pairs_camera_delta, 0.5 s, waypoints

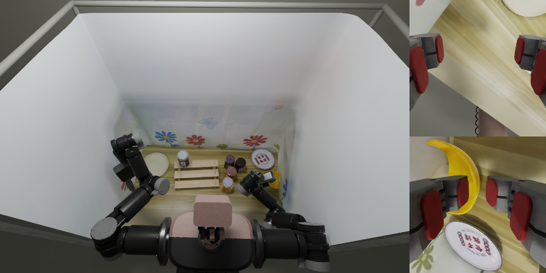R 439 316 1322, 43 28 86, -88 34 33, 30. L -387 282 1161, 0 58 81, 78 -51 36, 106. Camera 1314, 0 -57 -82

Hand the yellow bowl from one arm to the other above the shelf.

R: position x=+8 y=+6 z=+13 rotation rx=-0.2 ry=+0.1 rz=+0.0 grip=-10 | L: position x=+0 y=+0 z=+0
